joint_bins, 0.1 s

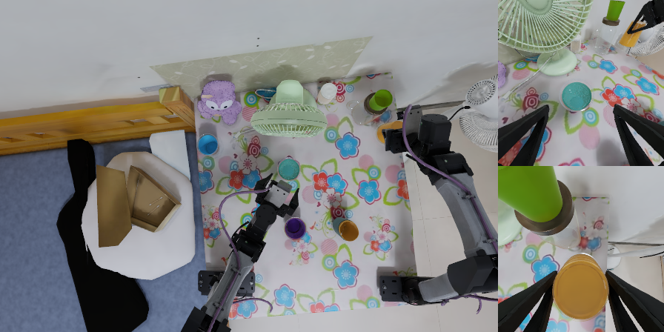R joints 7 116 92 -33 -3 -2, 512 -235 131, 53 12 -84, 18 -98 -3, 63. L joints -29 81 31 19 3 -3, 339 117 135, 74 -45 -50, -49 -87 7, 89. Camera 329 162 1057, 7 7 -99, 1 -100 -7

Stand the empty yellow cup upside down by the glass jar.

128 129 125 132 127 128 175 128 128 127 129 128 127 255
